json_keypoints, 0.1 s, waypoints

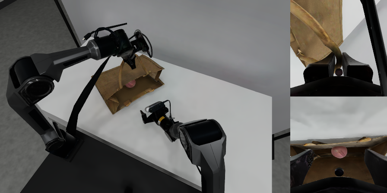R 335 47 63, 48 72 -50, -81 58 4, 87. L 442 205 298, 56 26 -78, 47 67 57, 13. Camera 12 -77 779, 46 21 -86, 42 -91 0
{"right": {"points": [277.6, -39.5, 123.5, 379.1, 15.7, 60.8, 291.7, 77.7, 65.6]}, "left": {"points": [374.9, 173.2, 392.2, 450.1, 215.9, 307.4, 434.6, 193.9, 288.9]}}

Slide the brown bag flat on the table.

{"right": {"points": [283.2, -33.2, 141.8, 388.4, 26.7, 90.2, 299.1, 87.6, 92.1]}, "left": {"points": [374.8, 173.6, 391.4, 448.5, 213.5, 304.5, 436.1, 195.9, 289.9]}}
